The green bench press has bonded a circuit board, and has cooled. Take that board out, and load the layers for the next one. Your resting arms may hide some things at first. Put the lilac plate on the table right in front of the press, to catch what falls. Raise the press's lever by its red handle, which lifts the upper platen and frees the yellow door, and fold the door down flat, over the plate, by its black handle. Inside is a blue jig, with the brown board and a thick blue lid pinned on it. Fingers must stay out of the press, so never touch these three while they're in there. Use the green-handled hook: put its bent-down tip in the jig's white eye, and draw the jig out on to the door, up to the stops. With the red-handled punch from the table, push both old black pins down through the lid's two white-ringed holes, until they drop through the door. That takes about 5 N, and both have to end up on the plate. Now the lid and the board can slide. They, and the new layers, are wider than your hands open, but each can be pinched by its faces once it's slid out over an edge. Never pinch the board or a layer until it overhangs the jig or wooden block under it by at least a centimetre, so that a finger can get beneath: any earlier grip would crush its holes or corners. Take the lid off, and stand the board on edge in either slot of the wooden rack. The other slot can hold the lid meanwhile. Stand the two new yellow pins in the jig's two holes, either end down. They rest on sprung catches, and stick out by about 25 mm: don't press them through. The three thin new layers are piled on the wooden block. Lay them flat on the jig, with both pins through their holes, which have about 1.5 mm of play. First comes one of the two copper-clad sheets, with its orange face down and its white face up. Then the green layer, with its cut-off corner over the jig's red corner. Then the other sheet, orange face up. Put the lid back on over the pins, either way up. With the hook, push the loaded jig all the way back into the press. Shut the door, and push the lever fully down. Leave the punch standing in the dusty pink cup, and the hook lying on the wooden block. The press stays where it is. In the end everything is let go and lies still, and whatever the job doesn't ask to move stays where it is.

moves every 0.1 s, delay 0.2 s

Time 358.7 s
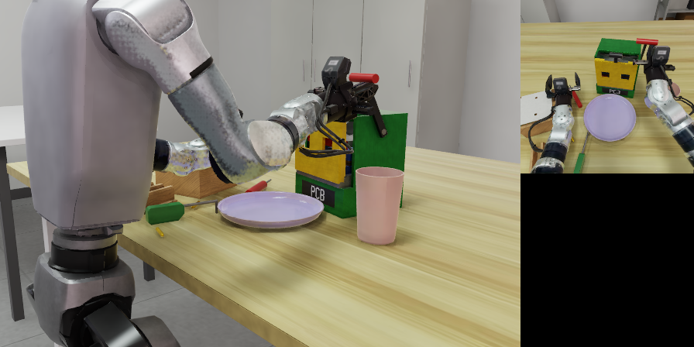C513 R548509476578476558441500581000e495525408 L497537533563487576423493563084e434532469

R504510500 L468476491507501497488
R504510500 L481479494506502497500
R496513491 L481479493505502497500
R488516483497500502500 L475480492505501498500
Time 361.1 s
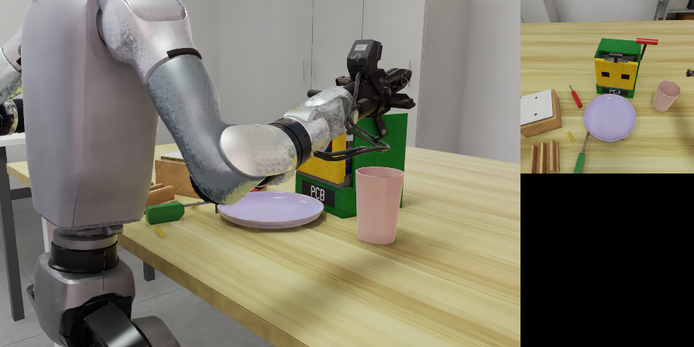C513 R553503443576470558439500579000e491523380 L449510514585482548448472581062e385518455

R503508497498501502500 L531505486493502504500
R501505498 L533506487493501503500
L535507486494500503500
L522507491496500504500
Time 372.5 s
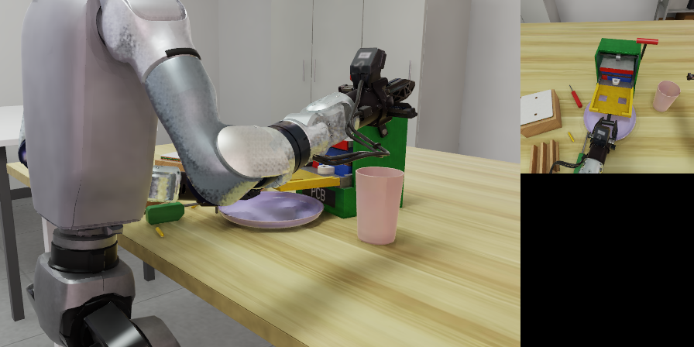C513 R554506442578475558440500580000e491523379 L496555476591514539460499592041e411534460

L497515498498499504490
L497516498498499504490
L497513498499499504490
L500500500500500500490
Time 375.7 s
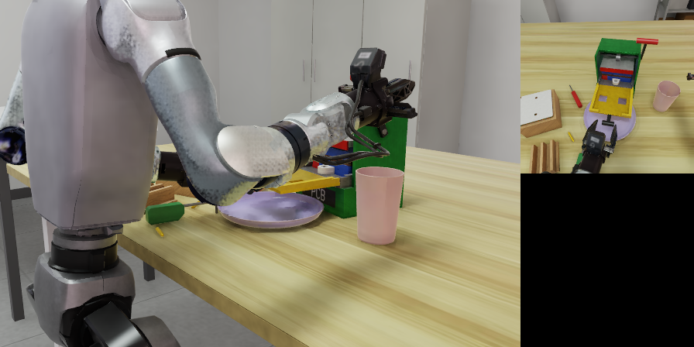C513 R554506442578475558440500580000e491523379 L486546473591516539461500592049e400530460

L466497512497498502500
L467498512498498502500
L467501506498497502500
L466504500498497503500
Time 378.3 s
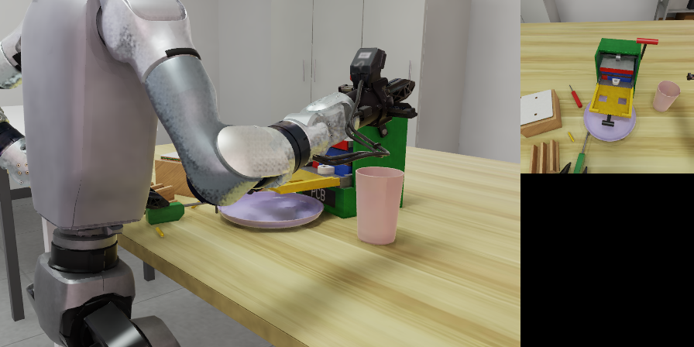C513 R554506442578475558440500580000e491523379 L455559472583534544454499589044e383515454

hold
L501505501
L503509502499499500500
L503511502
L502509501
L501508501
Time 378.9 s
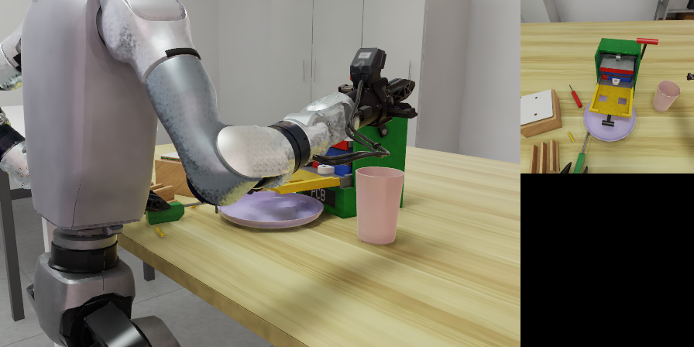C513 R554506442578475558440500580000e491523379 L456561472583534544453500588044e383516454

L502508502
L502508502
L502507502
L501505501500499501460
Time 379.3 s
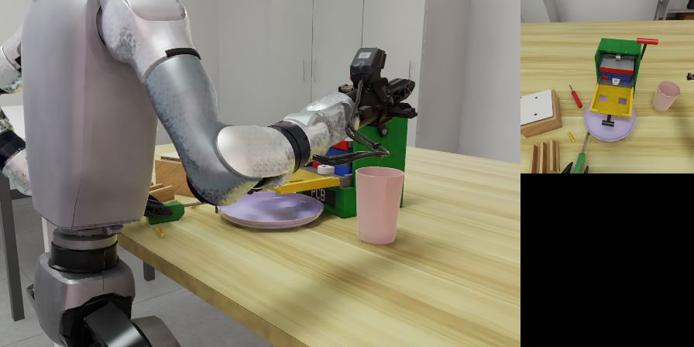C513 R554506442578475558440500580000e491523379 L456564473583534544453500588044e385518454

L501502500500499500460
L501501500500499500470
L501501500500500500483
L501501500500500500483
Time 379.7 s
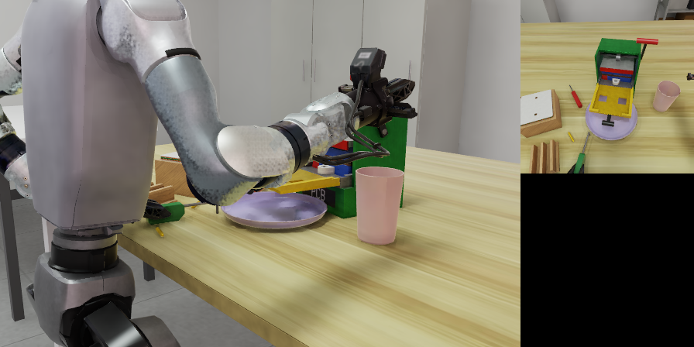C513 R554506442578475558440500580000e491523379 L457565473582535545452500588017e386519454

L501501500500500500483
hold
hold
hold
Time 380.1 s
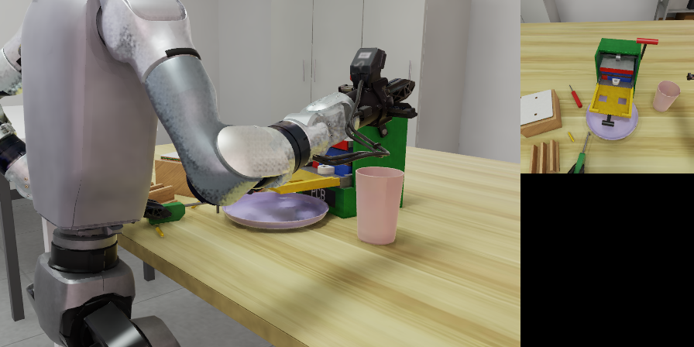C513 R554506442578475558440500580000e491523379 L457565473583534545452500588017e385519454

hold
L501485504
L503468508
L513453522501500499490
L522448536502499497490
L528451543501500497490
L531453544500501497490
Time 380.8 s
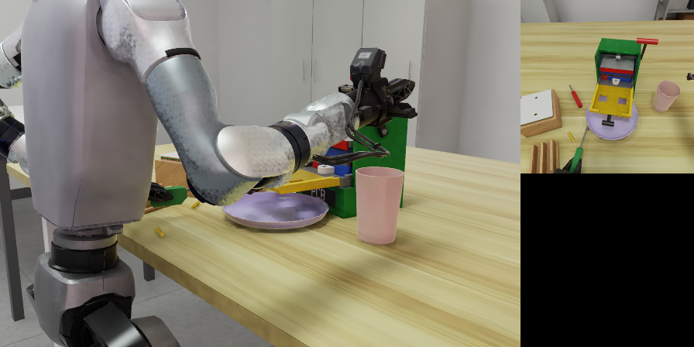C513 R554506442578475558440500580000e491523379 L459556477583536543454499589017e383515459

L538456540498504498490
L543459535497506500490
L548462522495510503490
L550465512495513505490
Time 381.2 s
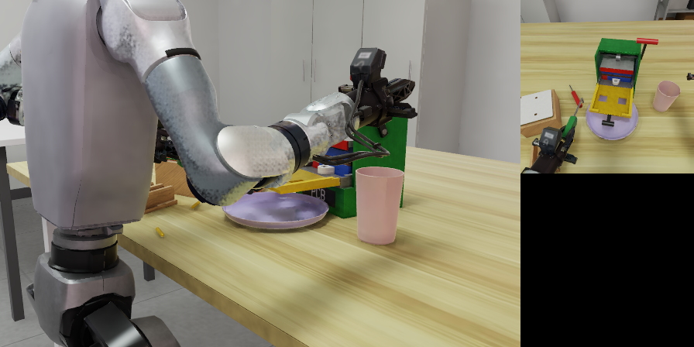C513 R554506442578475558440500580000e491523379 L471541491585535541457499590017e388513473

L545476499496515508490
L538488493497514510490
L525498491497511509490
L520505492498509507490
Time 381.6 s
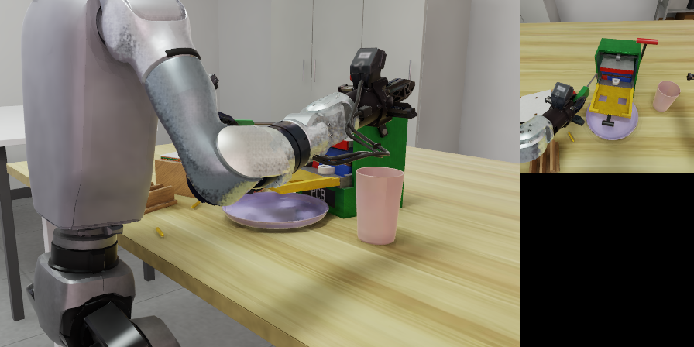C513 R554506442578475558440500580000e491523379 L489529494588540523474501597017e404513488

L518508494500508505490
L520505496501507503490
L516503500503505501490
L514500505502502499490
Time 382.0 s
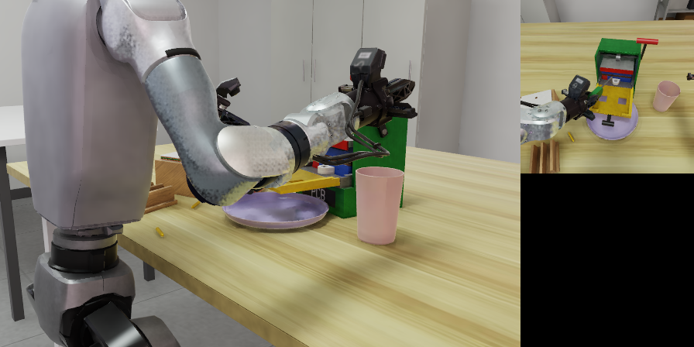C513 R554506442578475558440500580000e491523379 L497533489586551510487503599017e414513492

L512498508503501498490
L512495510503499497490
L511493510502499496490
L512491510502499495490
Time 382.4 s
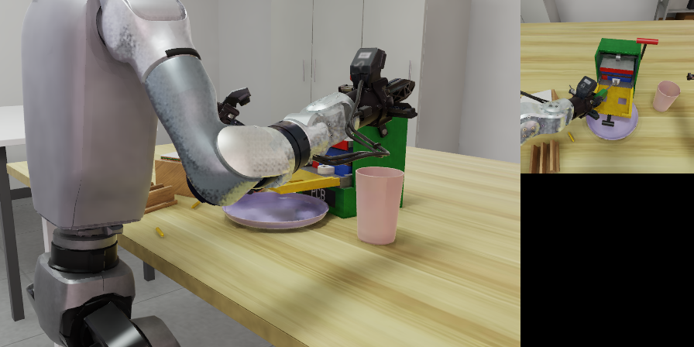C513 R554506442578475558440500580000e491523379 L500538488584554506492503600017e418514492

L512491510502499495490
L512491510502499495490
L510489509502499495490
L509486508503498495490
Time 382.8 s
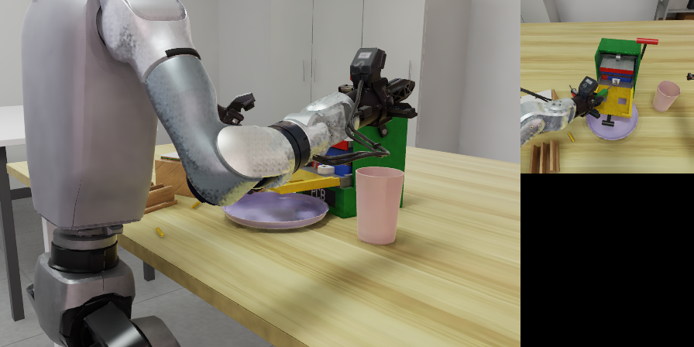C513 R554506442578475558440500580000e491523379 L502540489584555505492503600017e420515492

L507485507503499495490
L507485507502499495490
L506485507502499495490
L506485507502498495490
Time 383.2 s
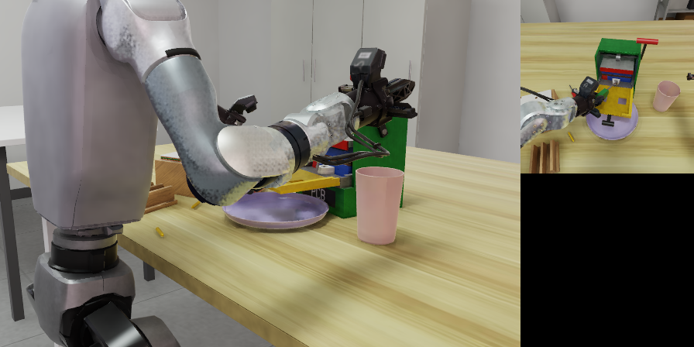C513 R554506442578475558440500580000e491523379 L502541489584555505492503600017e421515492

L505487507502498496490
L504491504502499497490
L502495502
L501498501
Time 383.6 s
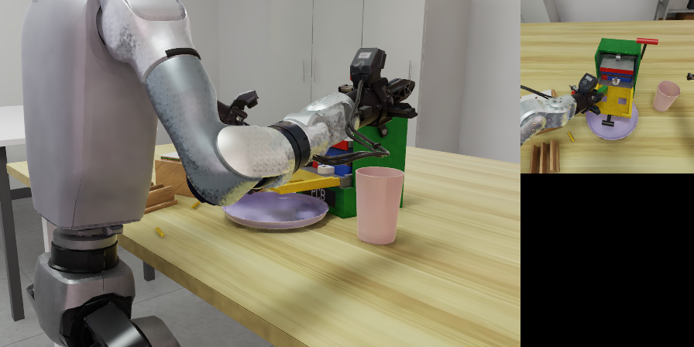C513 R554506442578475558440500580000e491523379 L504538491585552507491502600017e421515492

hold
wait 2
L502501501
L504503502
L505505503
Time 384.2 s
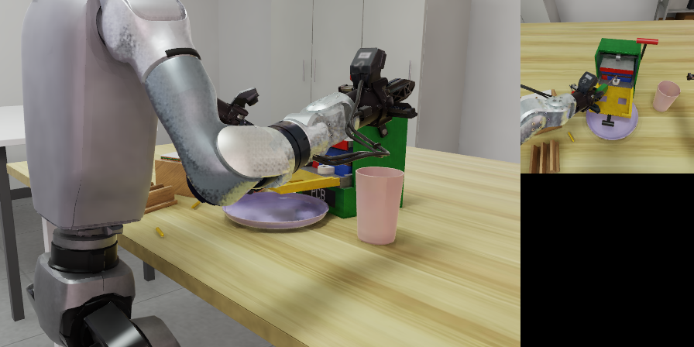C513 R554506442578475558440500580000e491523379 L504537491586551507491501600017e421514492

L505508502
L504508501
L503508501
L502508500
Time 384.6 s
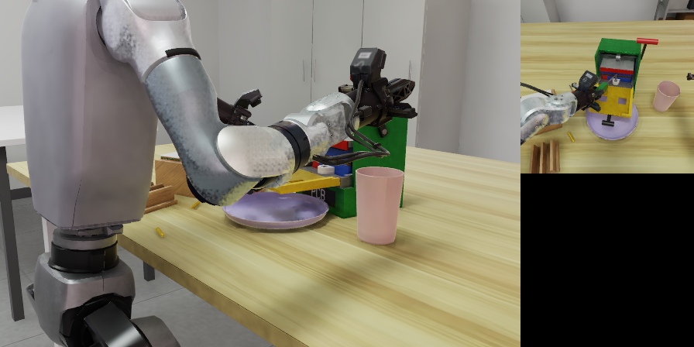C513 R554506442578475558440500580000e491523379 L506538493586550508490500600017e422515492

L501508499
L500508498
L499509498
L499511498
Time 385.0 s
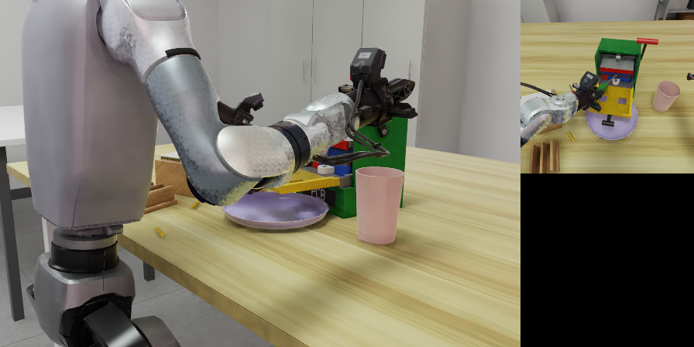C513 R554506442578475558440500580000e491523379 L506540493586550508490500600017e423515492

L500512498
L500509498
L499506498
L499504498
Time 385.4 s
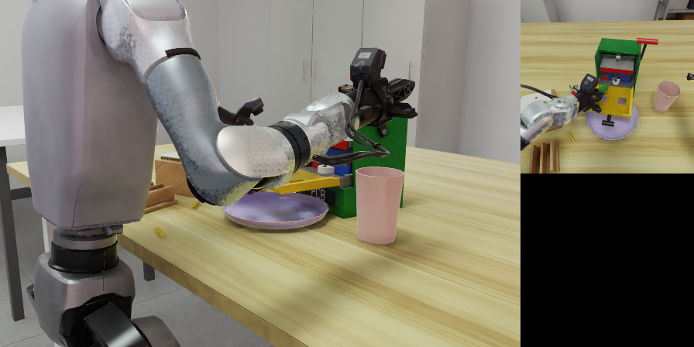C513 R554506442578475558440500580000e491523379 L506542493586550508490500600017e423516491

L499504498
L499504498
L499504498
L499503498
L500502499
L500501499
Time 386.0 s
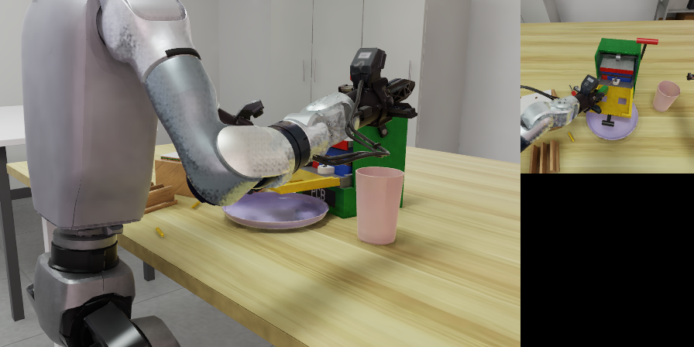C513 R554506442578475558440500580000e491523379 L506543493586551508491500600017e423517491

hold
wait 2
L497500497
L493499495
L484498492500503500490
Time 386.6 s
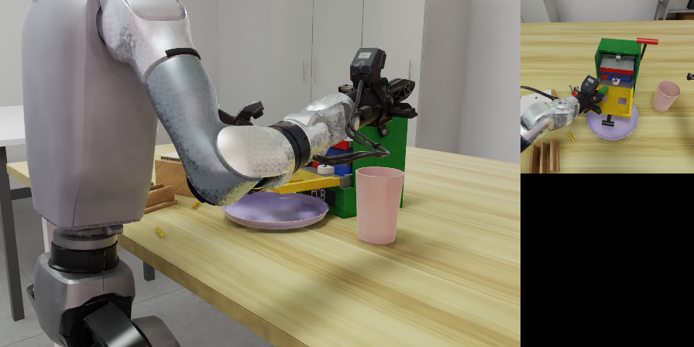C513 R554506442578475558440500580000e491523379 L506543493586551508491501600017e422517491

L476499491500506500490
L471499488499508500490
L470499486499508500490
L471498486499508500490
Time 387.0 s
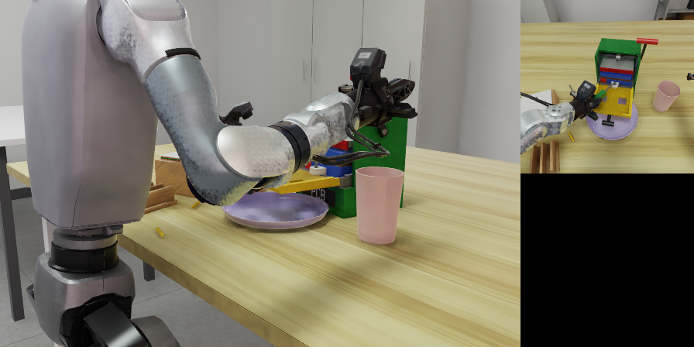C513 R554506442578475558440500580000e491523379 L500544491586551506494500600017e416516491

L471498486499509500490
L471498486500509500490
L471498486500509500490
L473498486500508499490
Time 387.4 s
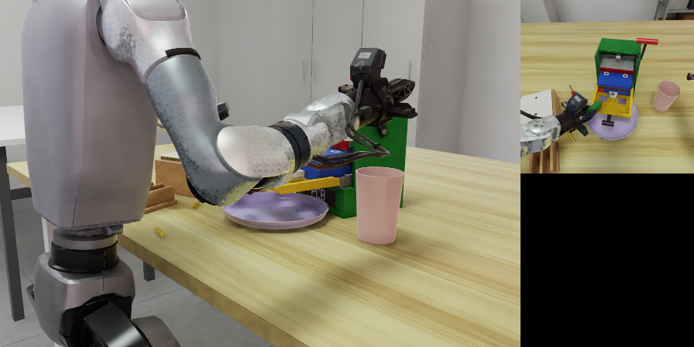C513 R554506442578475558440500580000e491523379 L489544487586551498502501600017e406511490

L477498488499508499490
L482498490500507499490
L489498494500504500490
L491498495500503500490
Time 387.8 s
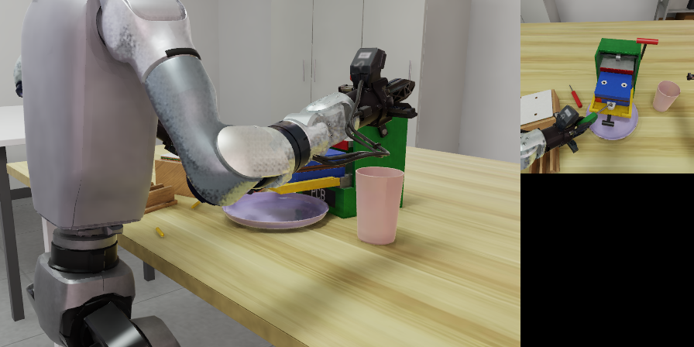C513 R554506442578475558440500580000e491523379 L480544483585551490511501599017e397506488

L490499495499503500490
L489500494499504500490
L490500495500504500490
L491500495500503501490
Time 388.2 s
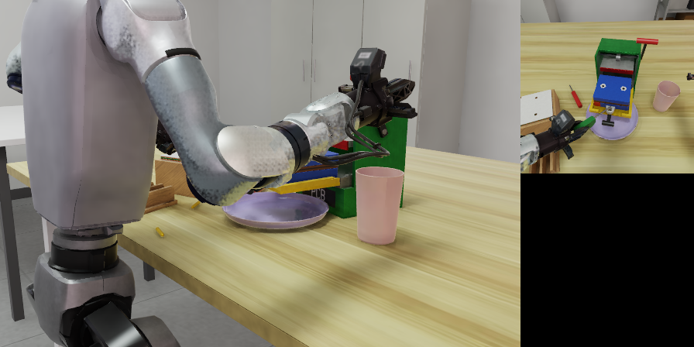C513 R554506442578475558440500580000e491523379 L476543482586550488514501599017e395503487

L491501495500503501490
L490501495499503501490
L493502496
L495502497
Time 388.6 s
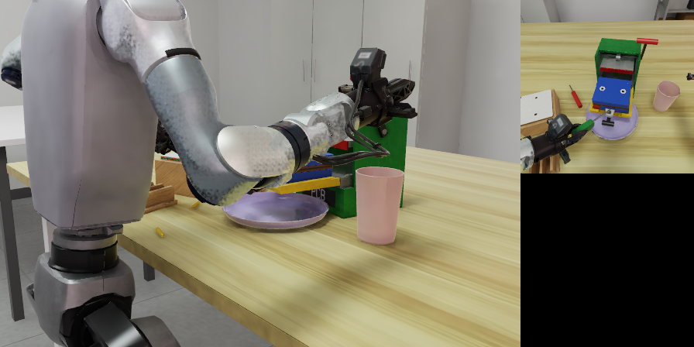C513 R554506442578475558440500580000e491523379 L474543481585550486516500599017e393500487

L496503497
L496503497
L496503496
L496503497
L497503497
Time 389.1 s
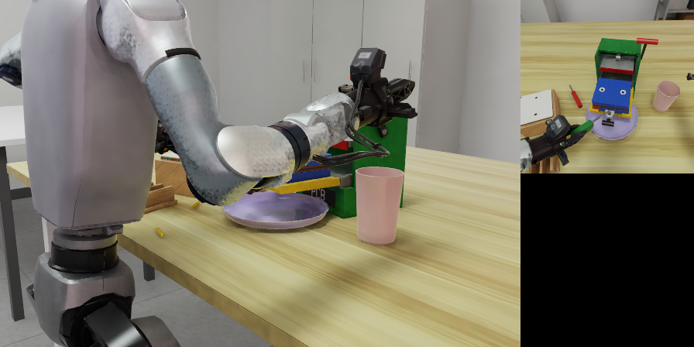C513 R554506442578475558440500580000e491523379 L473542481586549485517500599017e393500486

L497503497
L499502498
L502502499
L501492499
L500482500
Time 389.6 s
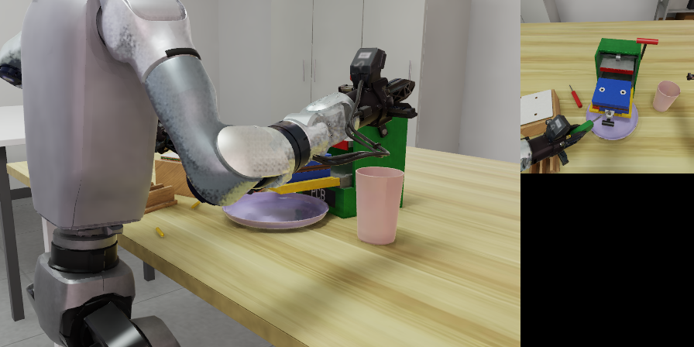C513 R554506442578475558440500580000e491523379 L474542481585550485518499598017e393499487

L490472499498497497490
L482468498497495491490
L480482498499491487490
L486493498502490484490
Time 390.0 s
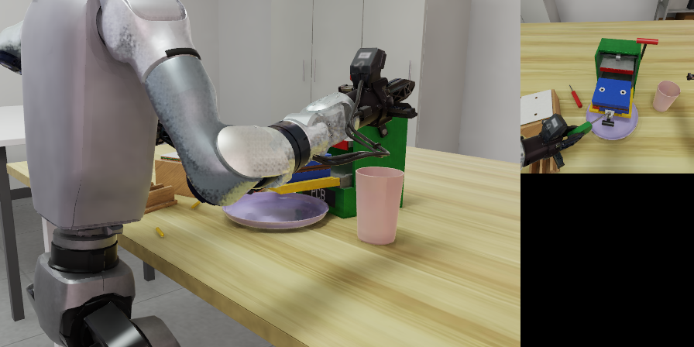C513 R554506442578475558440500580000e491523379 L469539479583553483518504598017e391493486

L486505499504490487490
L478523496503491495490
L476530494502491497490
L476532492501491498490
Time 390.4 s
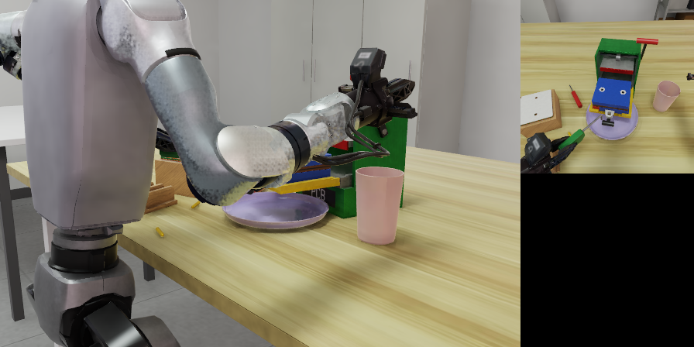C513 R554506442578475558440500580000e491523379 L462538478592540493507502600017e385491480

L475534490500491499490
L476532490500492500490
L479529490500493500490
L482524491500495500490
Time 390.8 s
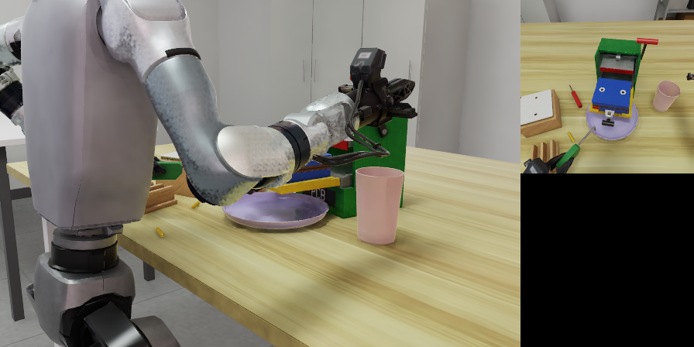C513 R554506442578475558440500580000e491523379 L455548476593535504495501600017e380500470

L488515493499497501490
L491513495499498501490
L493513495
L494515496
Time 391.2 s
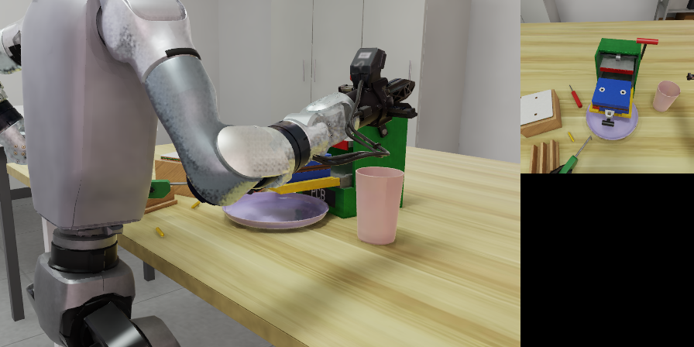C513 R554506442578475558440500580000e491523379 L450555474593535510490500599017e379505464

L494513496499498501490
L494512496
L494511495
L495510495498498501490
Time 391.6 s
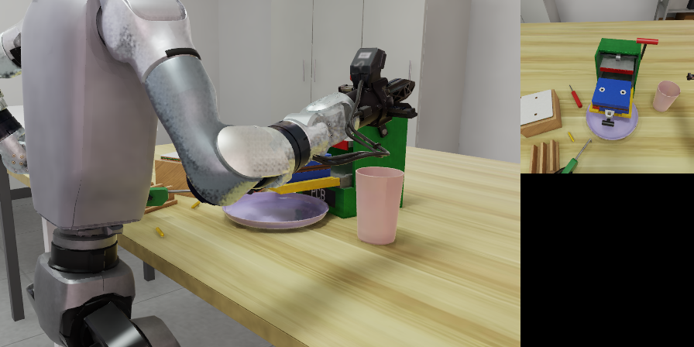C513 R554506442578475558440500580000e491523379 L449558474593534511489499599017e380508462

L495510495
L496508496
L496505496
L497503496
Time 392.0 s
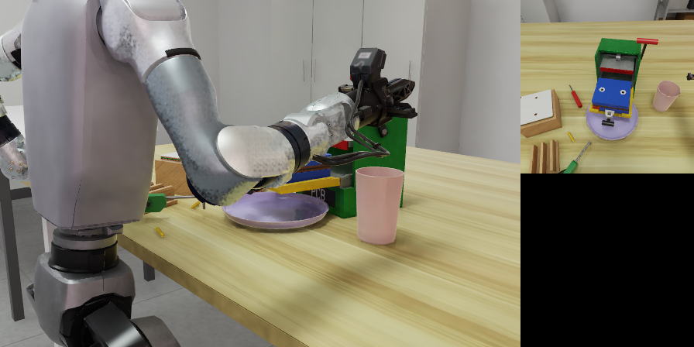C513 R554506442578475558440500580000e491523379 L449561474593534512488499599017e381510461

L497502496
L497503496
L497503496
L498502497
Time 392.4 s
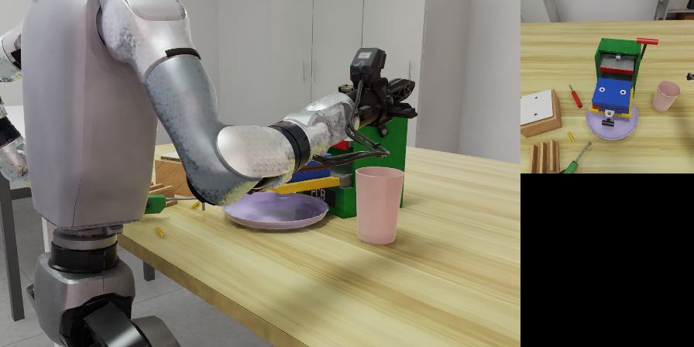C513 R554506442578475558440500580000e491523379 L448562474593534512488499599017e381510461

L499501498
hold
hold
hold
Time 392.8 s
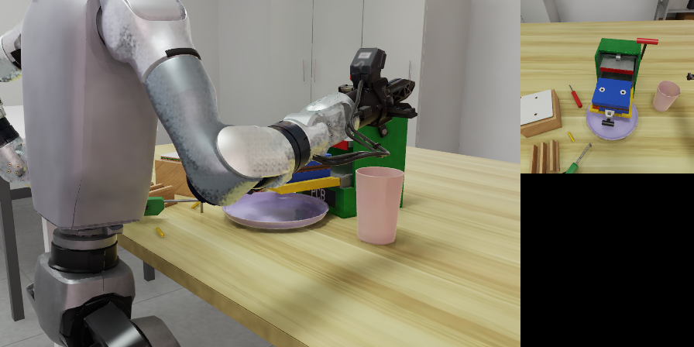C513 R554506442578475558440500580000e491523379 L448562473593535512487501599017e381510460

L500503500
L499506500
L498506500
L499506500
L500506500
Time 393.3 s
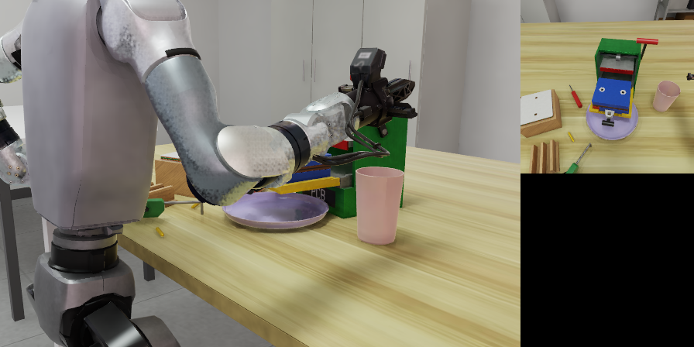C513 R554506442578475558440500580000e491523379 L448563473593535512486501599017e381511460

L500508500
L499508500
L499505500
L500500500500500500490
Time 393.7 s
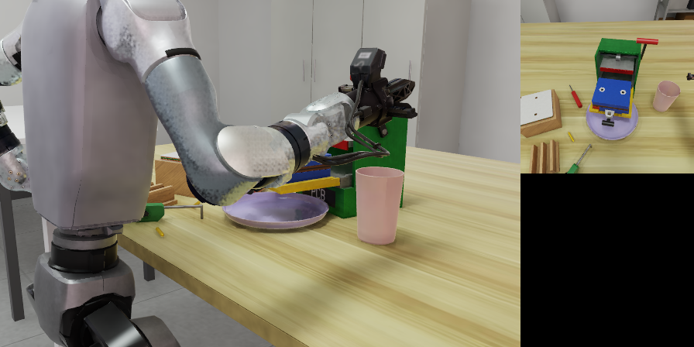C513 R554506442578475558440500580000e491523379 L448565473593534512486501599017e382513459

hold
hold
hold
hold
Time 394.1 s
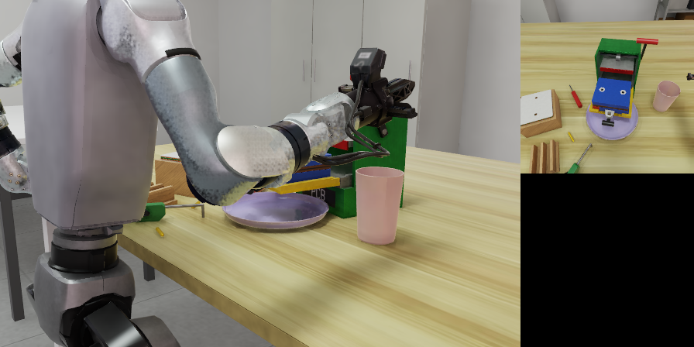C513 R554506442578475558440500580000e491523379 L448565473593533513486501599017e382514459

R506496487500502501500 L500500500500500500525
R512492473499504502500 L500500500500500500525
R515488465499505503500 L500500500500500500519
R510486462500507503500 L497493500
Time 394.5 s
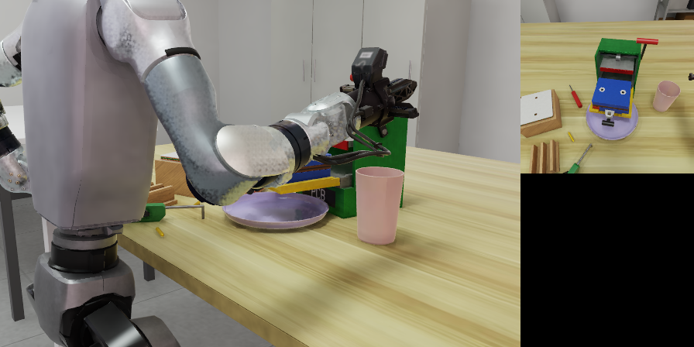C513 R555506440579476557441501581000e490522377 L448565473593533512486501599030e382513459

R506485461500510504500 L495486500
R503485461499510504500 L495481501
R498484462499512504500 L505474510499495496500
R493484461498515505500 L512469518498489494500
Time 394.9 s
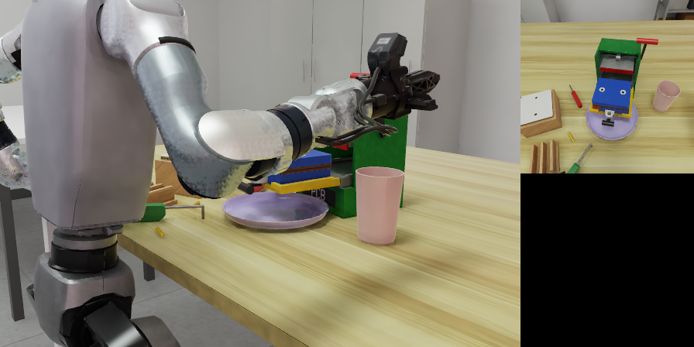C513 R558503426584481550449500586000e488518370 L447562472593534511488501599040e381511459

R491486469499513504500 L514473518498489494500
R490486470498512504500 L518477520497487494500
R489487466498514505500 L522478525496485493500
R490488471498512504500 L520482522496486494500
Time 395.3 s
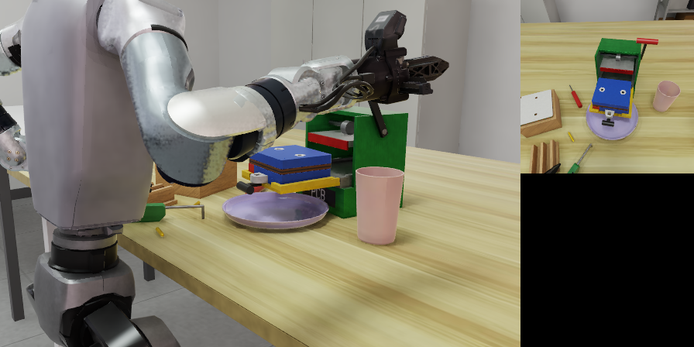C513 R556499414592487536463500593000e484513363 L450553476594530519479504598040e379507461

R494491484499507501500 L520482523495486494500
R498495493499503500500 L522480525495484493500
R500498497 L520482522496486493500
R501500497 L520482522495486493500
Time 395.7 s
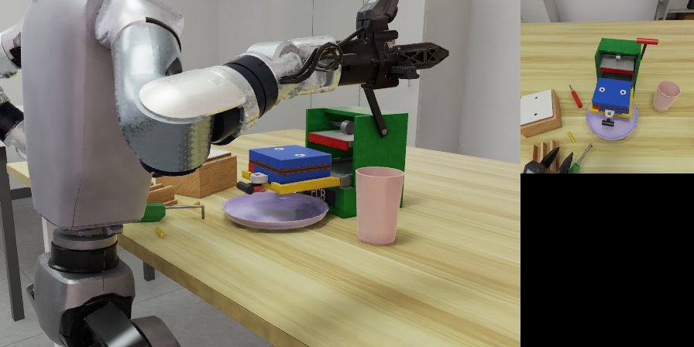C513 R553496406596492526474500597000e481510359 L457547483591524533463511592040e380509461

R501501498 L522480524495485493500
R501500498 L520481521496486494500
R501501498 L520484521494486496490
R501501498 L522484525493484496490
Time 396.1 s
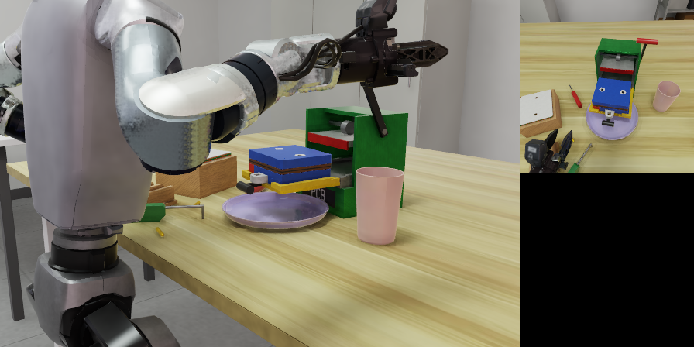C513 R553495406596492525474500597000e481510359 L464541491586519548449519584040e384514463

R501501498 L520485521494487496494
L520492520491487500500
L523495523487486503500
L525500523484487506500
